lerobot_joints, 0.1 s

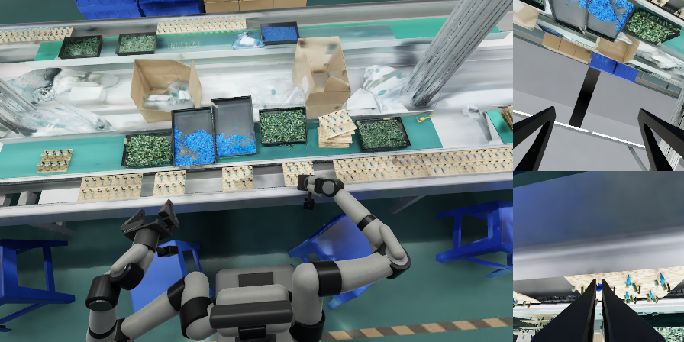R joints -43 72 -44 -115 -63 -37 -50, 479 -266 8, 45 -7 -89, 17 99 1, 6. L joints 33 75 126 -134 22 -47 -84, 279 256 376, 92 1 -39, -14 94 -32, 89. Camera 38 -25 1090, 43 -2 -90, -7 -100 -2
{"right_j1.pos": -43.0, "right_j2.pos": 71.9, "right_j3.pos": -43.8, "right_j4.pos": -114.6, "right_j5.pos": -63.4, "right_j6.pos": -37.2, "right_j7.pos": -49.8, "right_grip.pos": 6, "left_j1.pos": 33.2, "left_j2.pos": 75.5, "left_j3.pos": 126.0, "left_j4.pos": -133.7, "left_j5.pos": 21.6, "left_j6.pos": -46.7, "left_j7.pos": -83.9, "left_grip.pos": 99}

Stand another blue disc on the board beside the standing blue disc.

{"right_j1.pos": -43.1, "right_j2.pos": 72.0, "right_j3.pos": -43.6, "right_j4.pos": -114.7, "right_j5.pos": -63.2, "right_j6.pos": -36.9, "right_j7.pos": -50.1, "right_grip.pos": 3, "left_j1.pos": 33.2, "left_j2.pos": 75.5, "left_j3.pos": 126.0, "left_j4.pos": -133.7, "left_j5.pos": 21.6, "left_j6.pos": -46.7, "left_j7.pos": -83.9, "left_grip.pos": 99}
